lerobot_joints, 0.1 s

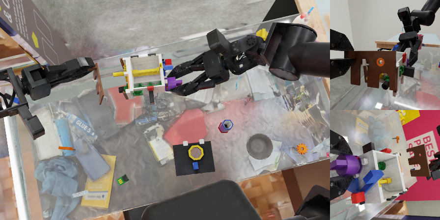R joints 73 -133 -34 -98 -84 -18 38, 417 -63 50, -2 87 -49, 97 -11 -23, 39. L joints -64 60 -65 -73 -27 -64 -6, 491 149 150, 24 -90 -35, -10 34 -94, 14. Camera 167 23 961, 20 -5 -98, -24 -97 0
{"right_j1.pos": 73.2, "right_j2.pos": -132.8, "right_j3.pos": -33.6, "right_j4.pos": -97.8, "right_j5.pos": -83.5, "right_j6.pos": -18.4, "right_j7.pos": 37.6, "right_grip.pos": 38, "left_j1.pos": -63.7, "left_j2.pos": 59.6, "left_j3.pos": -64.5, "left_j4.pos": -73.0, "left_j5.pos": -26.9, "left_j6.pos": -64.5, "left_j7.pos": -6.5, "left_grip.pos": 13}

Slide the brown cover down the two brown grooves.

{"right_j1.pos": 73.2, "right_j2.pos": -132.8, "right_j3.pos": -33.6, "right_j4.pos": -97.8, "right_j5.pos": -83.5, "right_j6.pos": -18.4, "right_j7.pos": 37.6, "right_grip.pos": 0, "left_j1.pos": -62.9, "left_j2.pos": 55.0, "left_j3.pos": -62.9, "left_j4.pos": -68.2, "left_j5.pos": -31.2, "left_j6.pos": -67.2, "left_j7.pos": 0.9, "left_grip.pos": 0}
